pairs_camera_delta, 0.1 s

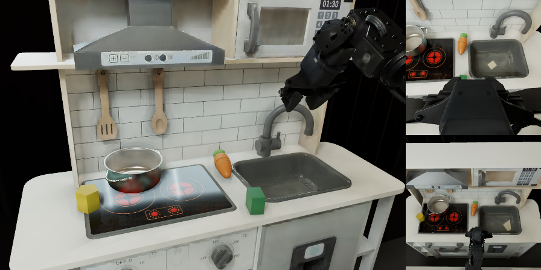R 154 -53 528, -19 47 86, 95 -12 28, 33. Camera 446, 4 -92 -39

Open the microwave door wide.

position x=-17 y=-57 z=+23 rotation rx=+13.2 ry=+1.5 rz=+5.4 grip=-1
